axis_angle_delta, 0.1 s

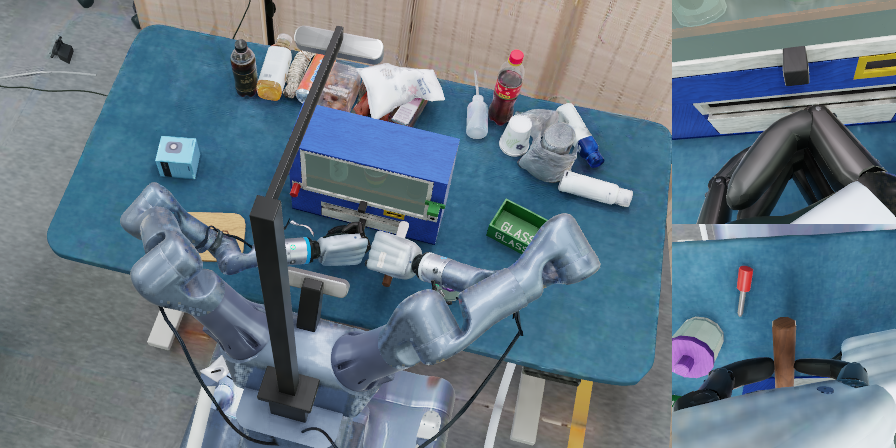R 264 -110 136, 21 1 -98, 3 100 2, 16, tips -1 96 113, -14 113 143, -20 78 90, -37 80 83, -54 81 72. L 376 4 53, 81 4 -59, -4 -99 -13, 25, tips -1 96 120, 19 117 149, 19 79 82, 36 83 73, 54 83 67. Camera -562 -215 1787, 47 13 -87, 26 -96 0

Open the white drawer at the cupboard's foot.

right position: -0.1 -0.4 1.3; rotation: 0.04 -0.70 0.71 1.4; gripper: 0.0; thumb: 0.0 0.0 0.0; index: 0.0 -0.1 0.0
left position: 1.2 -1.6 -1.6; rotation: 0.83 0.43 0.37 1.7; gripper: 3.2; thumb: 0.0 0.0 0.0; index: 0.0 0.0 0.0
